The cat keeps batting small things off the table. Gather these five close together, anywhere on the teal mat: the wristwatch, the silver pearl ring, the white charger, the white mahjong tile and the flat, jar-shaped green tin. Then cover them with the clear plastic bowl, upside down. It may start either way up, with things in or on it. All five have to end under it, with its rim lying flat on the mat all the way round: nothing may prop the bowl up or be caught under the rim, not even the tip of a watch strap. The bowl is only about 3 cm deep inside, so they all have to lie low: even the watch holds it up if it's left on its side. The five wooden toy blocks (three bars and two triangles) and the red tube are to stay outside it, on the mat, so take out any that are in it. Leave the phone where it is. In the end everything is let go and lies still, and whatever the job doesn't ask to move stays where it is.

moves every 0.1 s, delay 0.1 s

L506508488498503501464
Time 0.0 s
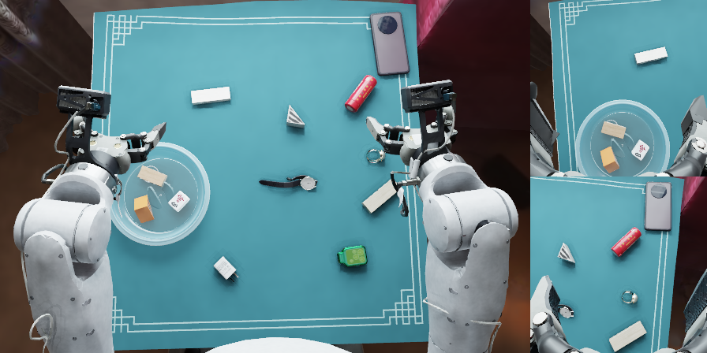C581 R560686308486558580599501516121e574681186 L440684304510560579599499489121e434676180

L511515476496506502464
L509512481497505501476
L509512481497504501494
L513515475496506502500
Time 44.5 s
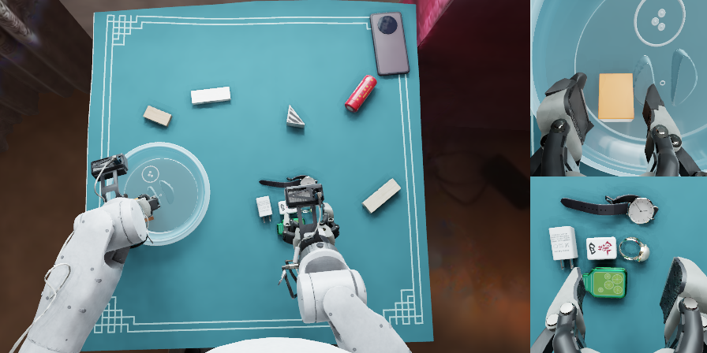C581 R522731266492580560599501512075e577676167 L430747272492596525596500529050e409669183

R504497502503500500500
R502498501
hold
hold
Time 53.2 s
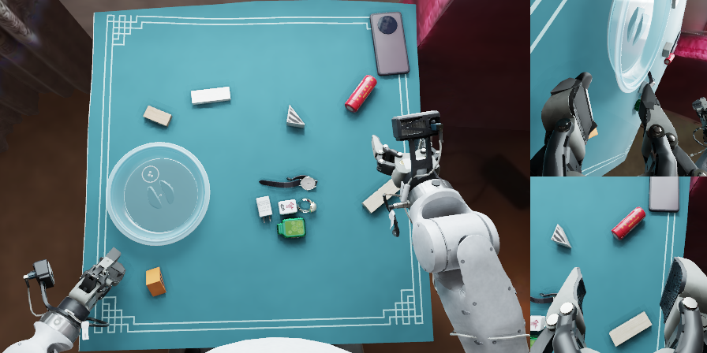C581 R560698301486558580599501517075e598671177 L422735243542550576524413544042e430657141

hold
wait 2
L504505507500500500488
L509510515500500500488
L509507513500500499492
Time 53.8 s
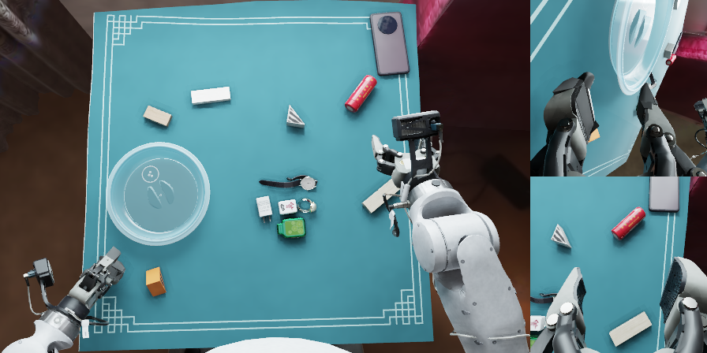C581 R560698301486558580599501517075e598671177 L422736244541550576525414544035e430658142

L508506511
L507508511
L509508512
L507506509
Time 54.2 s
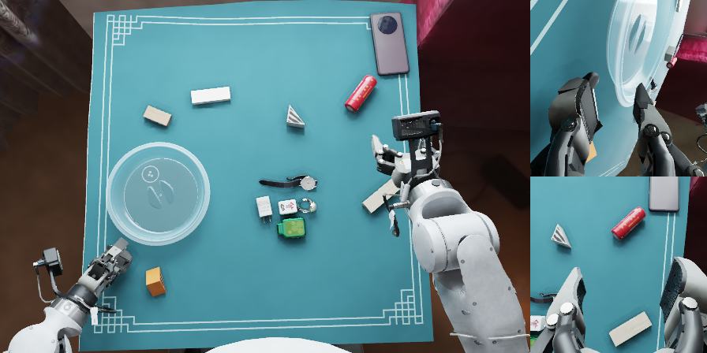C581 R560698301486558580599501517075e598671177 L425739249542550576525414544030e430661145

L506505507
L505505506
L505504505
L505504505
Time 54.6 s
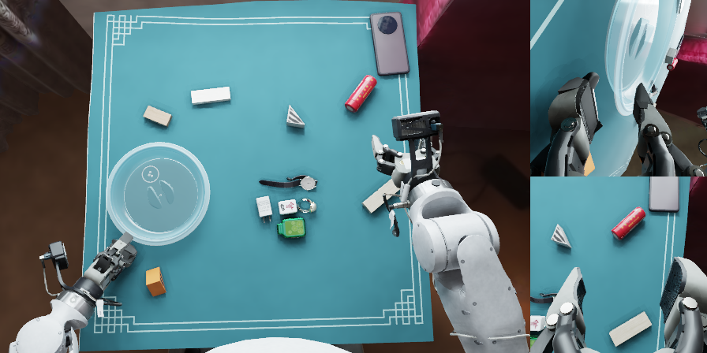C581 R560698301486558580599501517075e598671177 L426741252542550576525413544030e430663148

L505504506
L505504505
L504502503
L503501501
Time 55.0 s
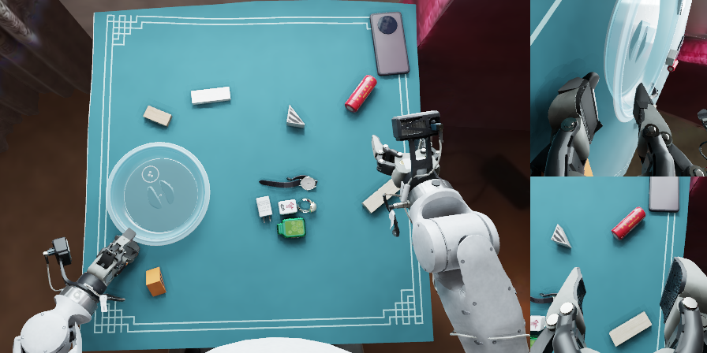C581 R560698301486558580599501517075e598671177 L427742254542550576525413544030e431664149

L502501500
hold
hold
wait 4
L500500500500500500470
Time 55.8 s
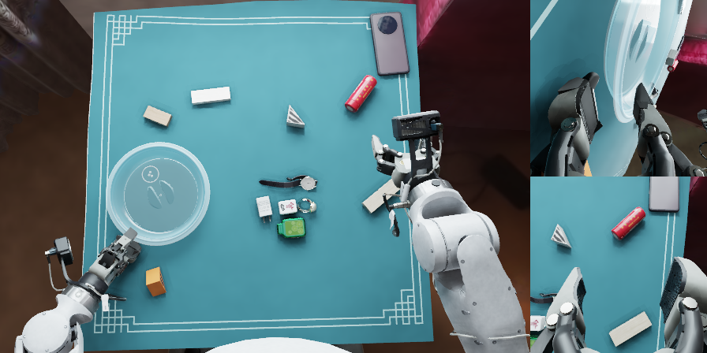C581 R560698301486558580599501517075e598671177 L428742254542550576524413544030e431664149

L500500500500500500470
L500500500500500500482
L500501499500500500491
L500500499500500500491
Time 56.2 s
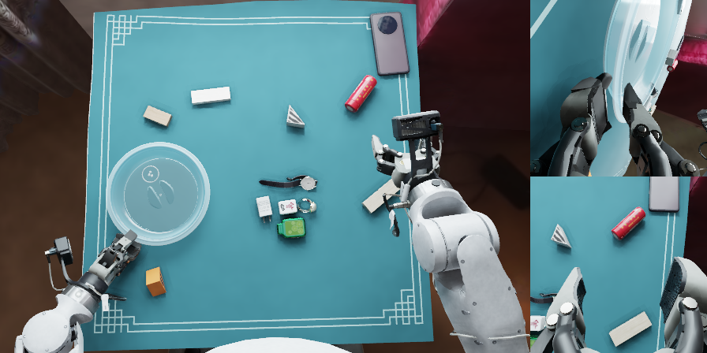C581 R560698301486558580599501517075e598671177 L428742254542550576524413544010e431664149

L500500499500500500491
L500493500505500498491
L500486500509500495491
L499480500513499492491
L498476500516499491491
L499477500515501499491
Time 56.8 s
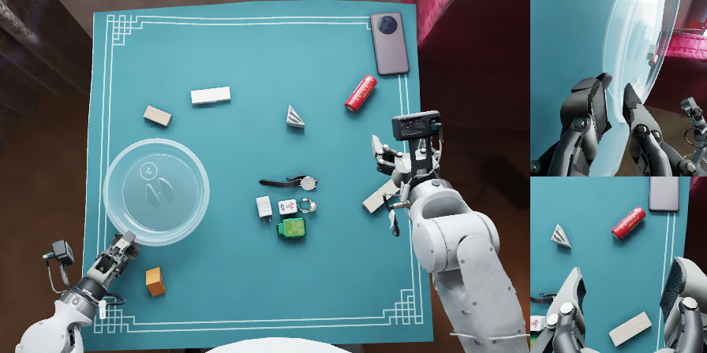C581 R560698301486558580599501517075e598671177 L429736254546534582517406530009e431664149

L499479501513503507492
L501479501513505511494
L501480501512506513494
L502480501512506514495
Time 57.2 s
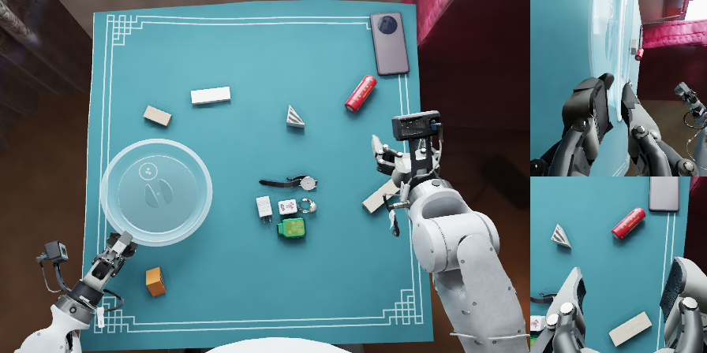C581 R560698301486558580599501517075e598671177 L430728254548523585527404510006e432664149

L503479500513506514495
L506481500512505513495
L507483501512505514495
L511483501513505514495
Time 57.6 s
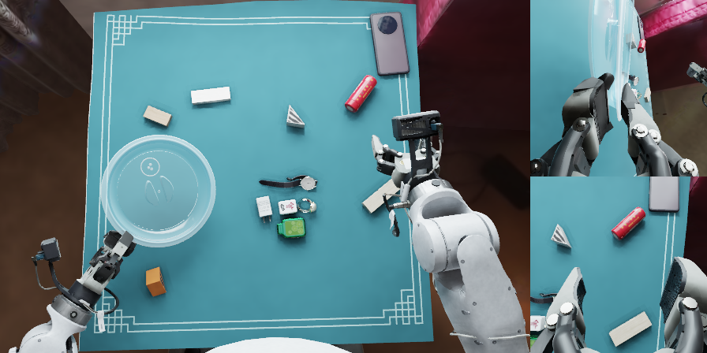C581 R560698301486558580599501517075e598671177 L432721254552518584546412491006e434663147

L513483501513504514495
L515485502512504514495
L516485502512504514495e475485485
L522487498512507515495
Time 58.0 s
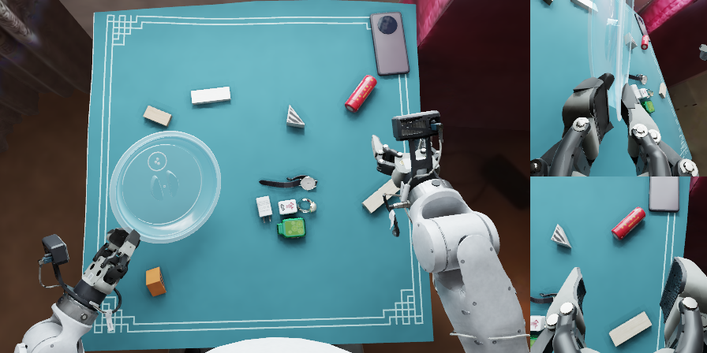C581 R560698301486558580599501517075e598671177 L437715255552514584563427473006e437663146

L524489497511507514495
L522488499511506514495
L521489500512505514495
L522490501513504513495e502497496
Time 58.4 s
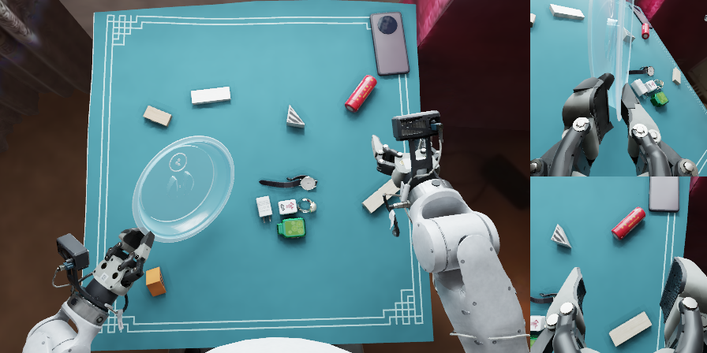C581 R560698301486558580599501517075e598671177 L446711255557513581574448457006e433659142

L522492500512504513495e495496496
L523494499512506514495
L524495500512505514495
L523495501512505513495e483495499
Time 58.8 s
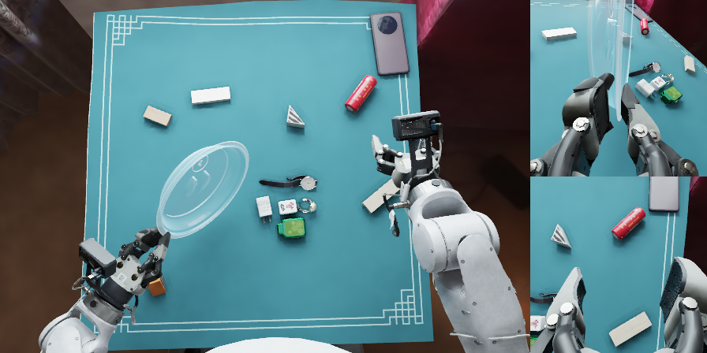C581 R560698301486558580599501517075e598671177 L454709255559511580579473445006e433658141

L524495500512505513495e479495499
L525497498512506514495
L525496498513505513495
L523497500513504513495
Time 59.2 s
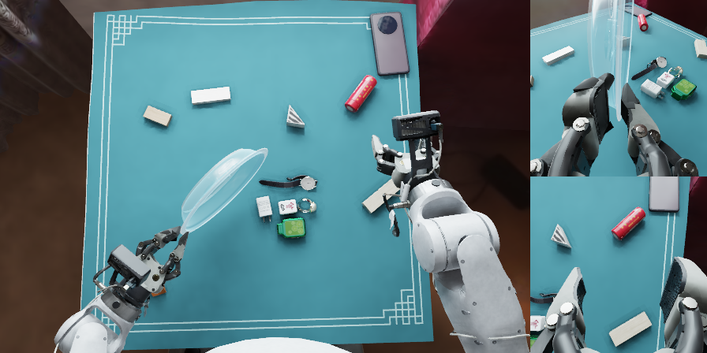C581 R560698301486558580599501517075e598671177 L463708256562509578579501438006e428657141

L524498501512504513495
L524497501513505513495
L523497501513505513495
L522499501513504513495
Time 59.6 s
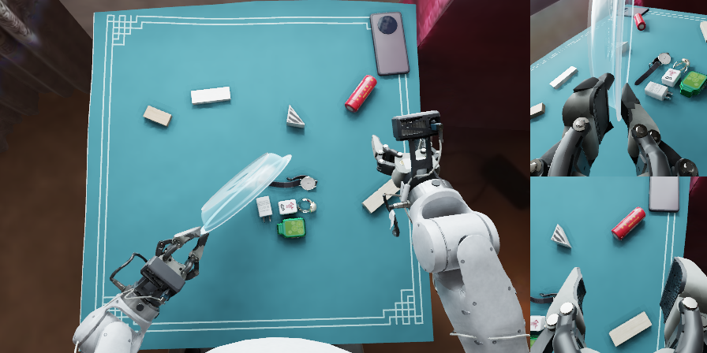C581 R560698301486558580599501517075e598671177 L472708256564508576572528436006e428658142

L523500501513504513495
L522501501512504513495
L520501501512504512495
L518502501513504513495
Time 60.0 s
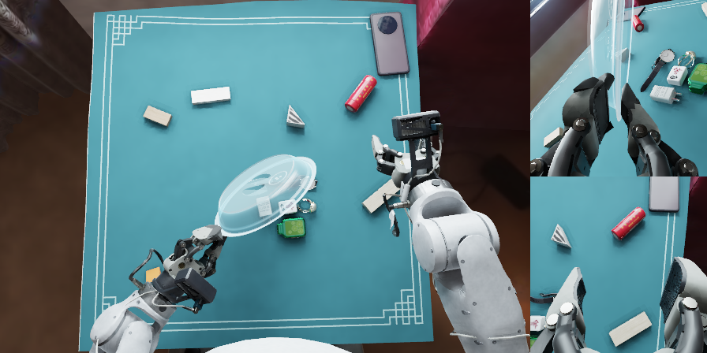C581 R560698301486558580599501517075e598671177 L481709256567507574560553440006e428660144

L517503501513504513495
L516503501513503513495
L515504501513503513495
L515505501513504512495
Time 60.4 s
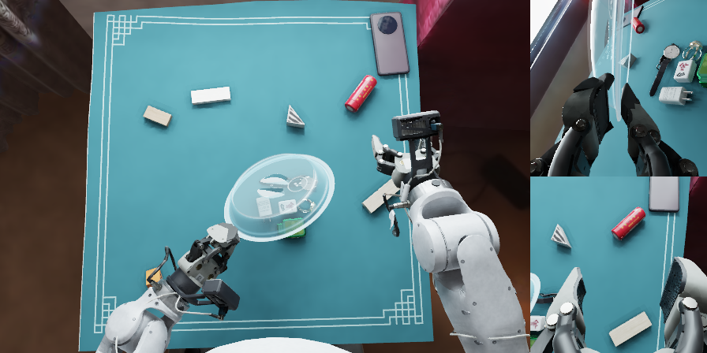C581 R560698301486558580599501517075e598671177 L488710256569507572544575450006e429661146

L515505502513504513495
L513506502513503513495
L512507502513503513495
L509509501513503513495e486505513
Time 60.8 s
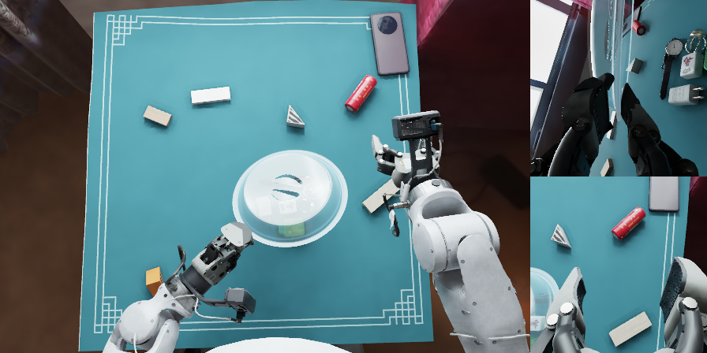C581 R560698301486558580599501517075e598671177 L493713256572507570525590465006e428664149

L507509501513504512495e481505516
L506512499513505513495
L505512501513504513495
L503511501511503512495e477503520
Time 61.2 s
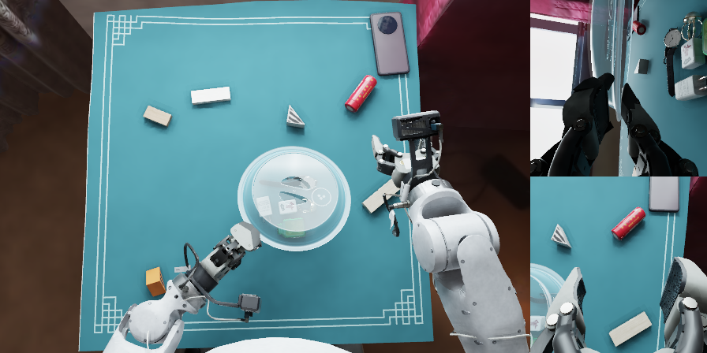C581 R560698301486558580599501517075e598671177 L496717256574508567505598483006e423666155

L502510502510502511495e450500540
L503515499505504508495
L504517497500504504495
L502514500
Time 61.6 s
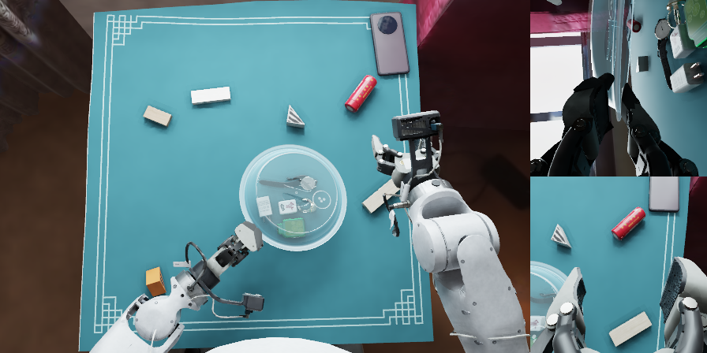C581 R560698301486558580599501517075e598671177 L497723257575511566492599493006e412666165

L501509501499500501495e489500516
L501507501e485499519
L501507500499501502495
L500507500
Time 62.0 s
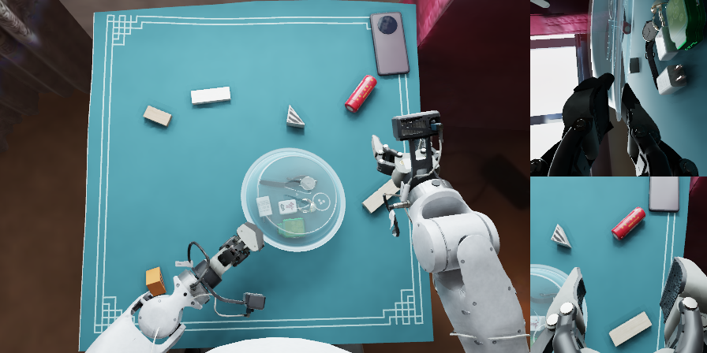C581 R560698301486558580599501517075e598671177 L497727256575513565490599491006e410667170

L499506501
L500506501499499501495e491499516
L501506501e489499519
L501503500
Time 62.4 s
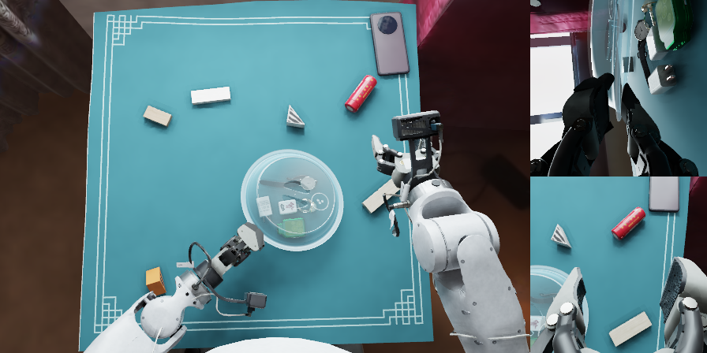C581 R560698301486558580599501517075e598671177 L497730256574515566489599490006e409667173

hold
L499499502
L499499501
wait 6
L498507499497500504514
L496515497494500507509
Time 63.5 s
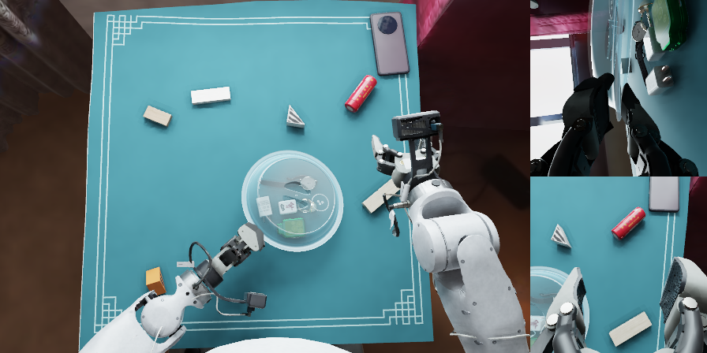C581 R560698301486558580599501517075e598671177 L497731256574517565487599489007e407667175

L496519496492501509506
L497522495491501510500e488496515
L498520497491500510500e487496519
L499520498491501511500
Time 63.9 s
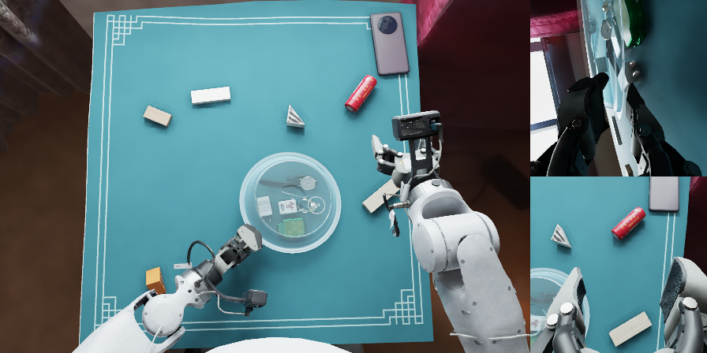C581 R560698301486558580599501517075e598671177 L495740255570534563475594477015e405665178

L499515498491501510500
L498512497492500510500
L494506494496500505500e490494512
L490502491e486491511
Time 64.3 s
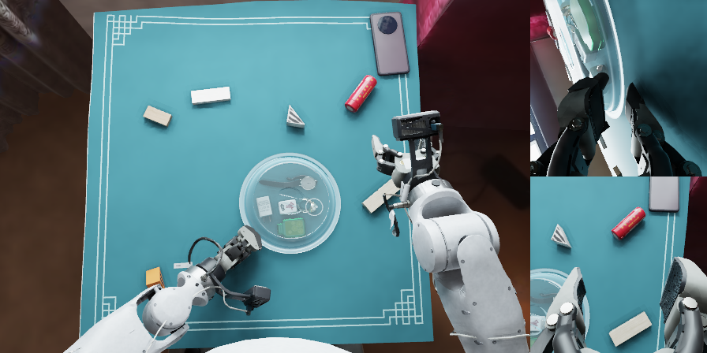C581 R560698301486558580599501517075e598671177 L494746254564551557462586466015e402664181

L486501489
L488497489
L488481487
L486468486e472474499
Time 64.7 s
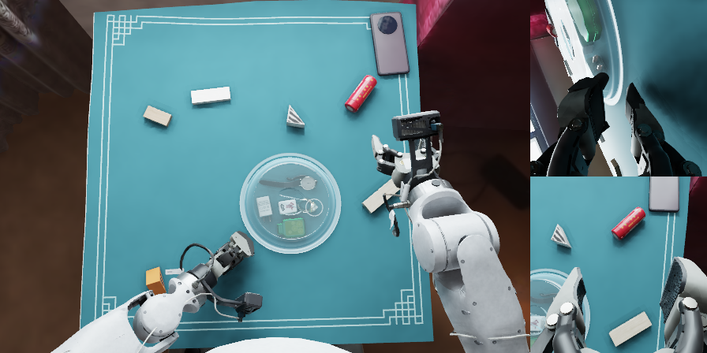C581 R560698301486558580599501517075e598671177 L490744250564551557462586466015e396660183

L484458486e468467501
L484454484
L484451483
L483450483
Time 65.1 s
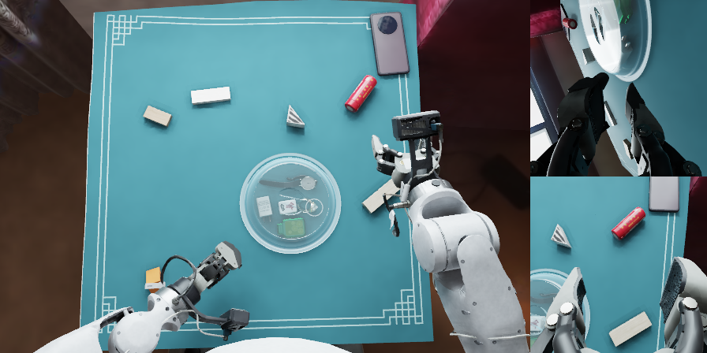C581 R560698301486558580599501517075e598671177 L484726244564551557462586466015e385647182

L486460488
L489471490
L494487495
L498497498
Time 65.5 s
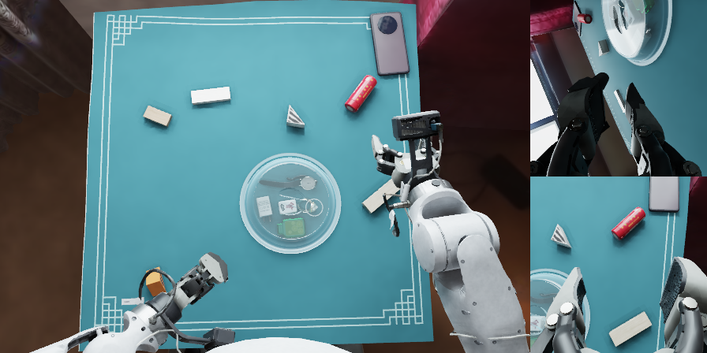C581 R560698301486558580599501517075e598671177 L479712240565551557462586466015e377634182

hold
hold
hold
hold
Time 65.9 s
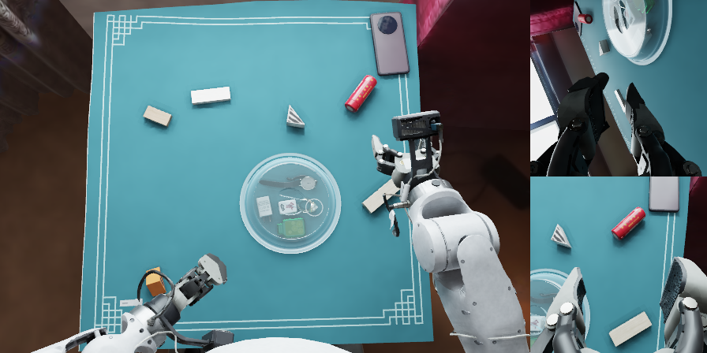C581 R560698301486558580599501517075e598671177 L478711240565551557462586466015e376633182

hold
hold
hold
hold
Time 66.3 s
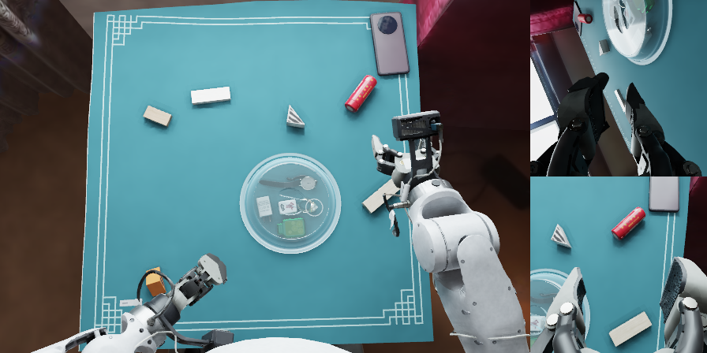C581 R560698301486558580599501517075e598671177 L478711240565551557462586466015e376633182

hold
hold
hold
hold
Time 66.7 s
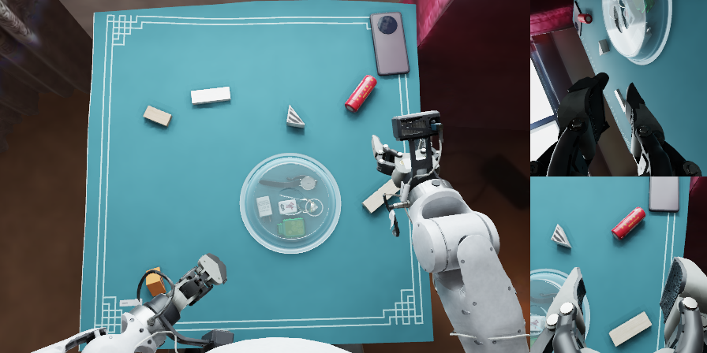C581 R560698301486558580599501517075e598671177 L478711240564551557462586466015e376633182

done
